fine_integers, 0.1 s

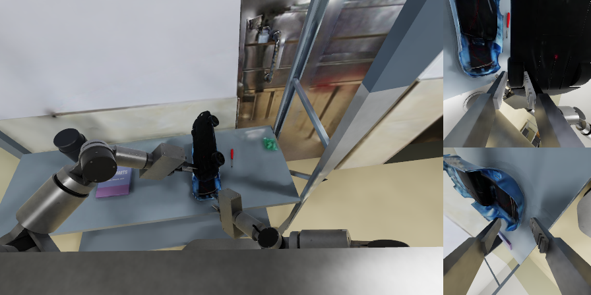R 357 33 46, 58 53 -61, -68 -9 -73, 38. L 418 101 198, 18 -73 -66, 8 -66 75, 21. Base. Camera 83 1 826, 55 0 -83, -1 -100 -1
35690,3291,4589,-18301,12963,-2304,3849,41754,10056,19848,22869,1872,1679,2101,0,0,0

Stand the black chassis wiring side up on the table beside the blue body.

35575,1952,7896,-17747,11799,-2860,7760,41286,9473,20092,21116,1692,1579,0,1,0,-1
